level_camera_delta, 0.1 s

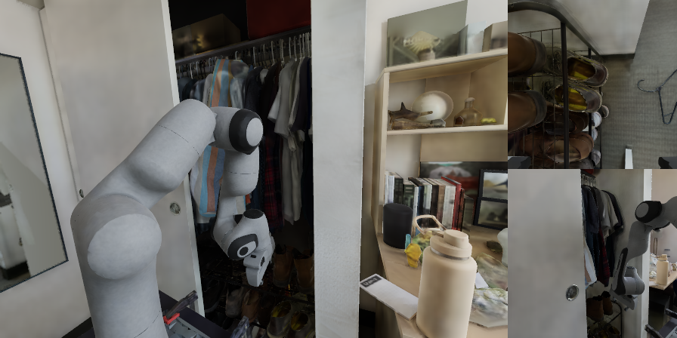R 11 544 742, 10 97 23, -41 25 -88, 78. Camera 490, -1 17 99, 100 6 0

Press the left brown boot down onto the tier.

R502496504503499499500
